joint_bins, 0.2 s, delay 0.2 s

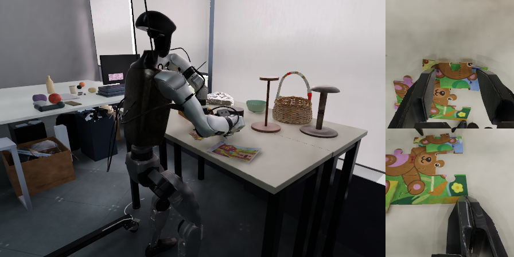R joints -34 -33 22 20 8 6 62, 306 -52 11, 19 82 -54, 98 -20 4, 0. L joints -113 27 -128 11 103 -32 34, 290 75 21, -2 0 -100, 100 -1 -2, 46. Camera -397 -835 400, 54 77 -33, 82 -58 0

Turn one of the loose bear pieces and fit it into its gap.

128 128 128 128 128 128 128 0 129 127 127 128 127 129 127 141
